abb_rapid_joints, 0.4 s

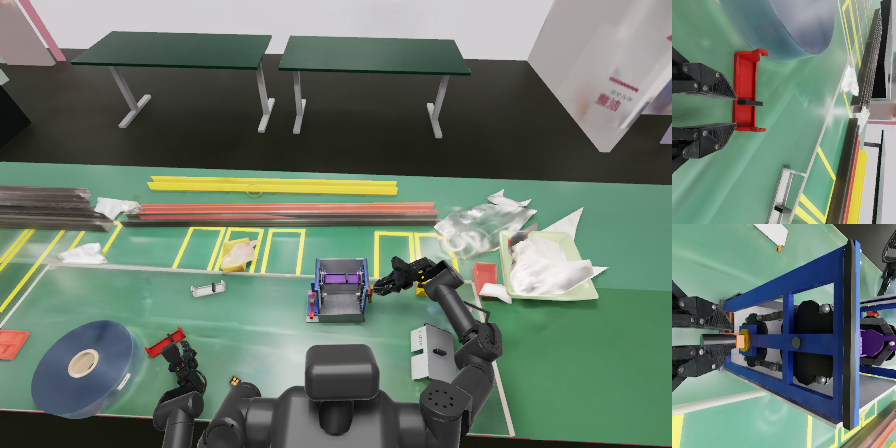R joints -54 -42 54 -67 -19 6 76, 539 -151 150, -4 71 -71, 100 6 1, 18. L joints 43 27 30 -113 56 15 29, 290 626 68, 63 59 -51, 69 -72 0, 31. Camera -105 0 1324, 64 2 -77, 4 -100 1
T_ROB_R: MoveAbsJ [-54.2,-41.9,53.9,-67.3,-18.7,6.1,75.5], vmax, fine, tool0;
T_ROB_R: g_MoveTo 17.9;
T_ROB_L: MoveAbsJ [42.5,27.4,30.2,-112.7,56.1,15.2,29.5], vmax, fine, tool0;
T_ROB_L: g_MoveTo 31.2;

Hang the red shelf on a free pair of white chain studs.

T_ROB_R: g_MoveTo 9.5;
T_ROB_L: MoveAbsJ [42.6,28.2,31.0,-109.3,55.7,13.7,25.3], vmax, fine, tool0;
T_ROB_L: g_MoveTo 32.3;
